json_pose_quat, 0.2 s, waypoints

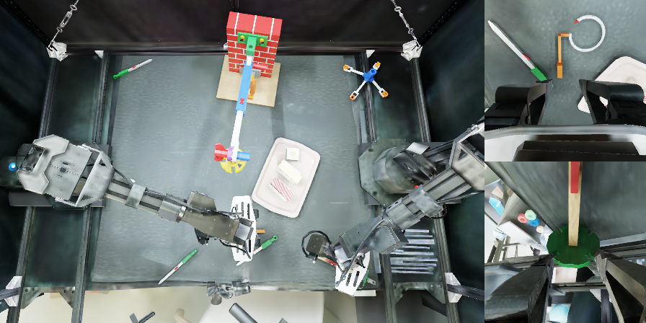R -274 -323 69, -34 -35 -87, 88 -45 -16, 35. L -159 -54 76, 2 -26 -97, 100 2 1, 31. Camera -165 -10 877, 23 -1 -97, -1 -100 1
{"right": {"position": [-0.274, -0.323, 0.069], "rotation": [0.058, 0.815, 0.522, -0.244], "gripper": 0.035}, "left": {"position": [-0.159, -0.054, 0.076], "rotation": [0.097, 0.695, 0.707, -0.086], "gripper": 0.031}}

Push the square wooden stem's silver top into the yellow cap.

{"right": {"position": [-0.275, -0.325, 0.062], "rotation": [0.068, 0.819, 0.520, -0.235], "gripper": 0.036}, "left": {"position": [-0.163, -0.054, 0.078], "rotation": [0.097, 0.700, 0.702, -0.091], "gripper": 0.032}}
